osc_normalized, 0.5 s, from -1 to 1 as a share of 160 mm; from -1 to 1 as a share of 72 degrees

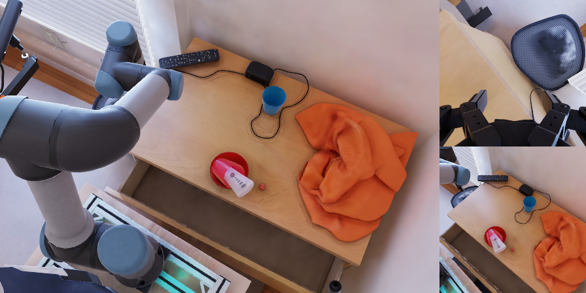R 463 265 89, 2 -1 -100, 59 81 0, 75. Camera -46 -288 1323, 34 18 -93, 47 -89 0

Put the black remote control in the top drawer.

[0.822, -0.087, -0.123, -0.008, -0.004, -0.151, -0.76]
